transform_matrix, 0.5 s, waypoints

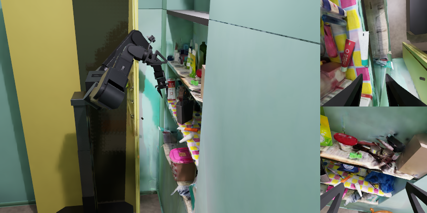R 345 -303 459, 93 0 -37, 10 -96 27, 99. L 455 310 77, 22 -18 -96, -96 14 -24, 37. Camera 128 -1757 758, 13 93 -34, 99 -14 0
right matrix: 0.355 0.105 0.929 0.345 0.287 -0.958 -0.002 -0.303 0.890 0.267 -0.370 0.459; gripper: 0.099
left matrix: -0.180 -0.960 0.216 0.455 -0.973 0.142 -0.183 0.310 0.145 -0.243 -0.959 0.077; gripper: 0.037

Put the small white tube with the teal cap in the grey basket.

left matrix: -0.125 -0.967 0.220 0.490 -0.979 0.083 -0.188 0.307 0.163 -0.239 -0.957 0.022; gripper: 0.036
